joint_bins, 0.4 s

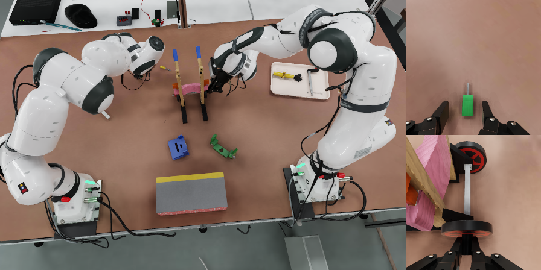R joints 19 30 20 -122 56 161 -109, 456 -99 44, -1 53 -85, 100 6 2, 16. L joints -60 46 31 -102 15 142 -104, 610 270 24, 29 42 -86, 82 -57 0, 48. Camera -264 -18 1050, 42 -2 -91, -8 -100 -1

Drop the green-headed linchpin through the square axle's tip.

128 128 128 128 128 128 128 0 128 128 128 128 128 128 128 139
